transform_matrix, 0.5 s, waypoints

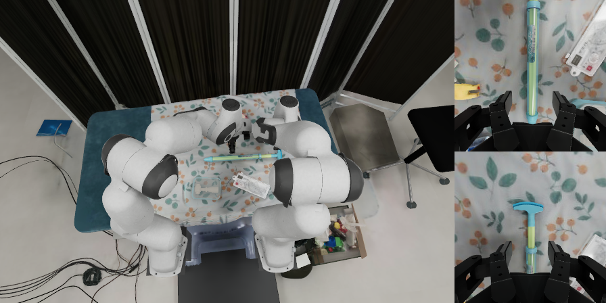R 419 -285 157, 0 1 -100, -100 -1 0, 48. L 413 -69 156, 0 -1 -100, -100 -2 0, 54. Camera -178 -41 1252, 46 0 -89, -4 -100 -1
right matrix: 0.012 -1.000 0.004 0.419 -1.000 -0.012 0.005 -0.285 -0.005 -0.004 -1.000 0.157; gripper: 0.048
left matrix: 0.024 -1.000 0.001 0.413 -1.000 -0.024 -0.005 -0.069 0.005 0.000 -1.000 0.156; gripper: 0.054

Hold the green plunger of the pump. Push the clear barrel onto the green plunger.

right matrix: 0.015 -1.000 -0.001 0.418 -1.000 -0.015 -0.001 -0.288 0.001 0.001 -1.000 0.154
left matrix: 0.021 -1.000 -0.007 0.413 -1.000 -0.021 -0.005 -0.067 0.005 0.007 -1.000 0.155
